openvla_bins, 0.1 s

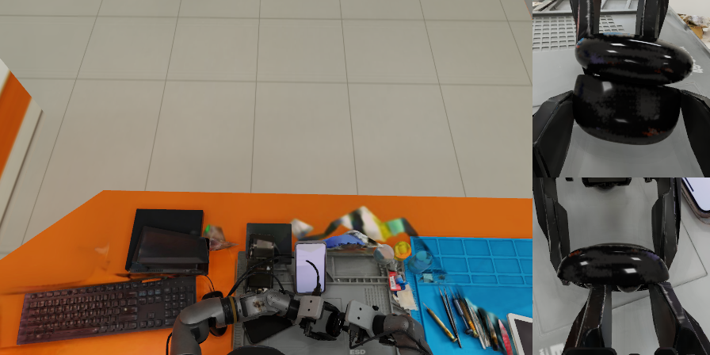R 190 355 971, -62 20 76, 34 -81 48, 23. L 167 364 981, 92 37 15, -24 81 -53, 61. Camera 1066, -1 -47 -88

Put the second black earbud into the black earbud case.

128 129 128 127 128 128 97 129 128 127 128 130 129 157
